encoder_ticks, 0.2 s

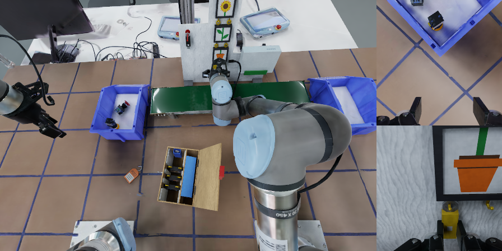R joints 101 -40 90 -198 -100 6, 820 -128 105, 84 -1 -54, -2 -100 -1, 19. L joints -60 -82 -109 -78 90 77, 436 472 270, 0 0 -100, -71 -71 0, 68. Camera 183 -26 814, 41 5 -91, -1 -100 -6
3198,1588,3077,-210,906,2117,19,1368,1115,809,1157,3068,2920,68

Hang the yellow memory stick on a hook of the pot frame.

3199,1591,3079,-215,905,2116,8,1368,1115,809,1157,3068,2920,67
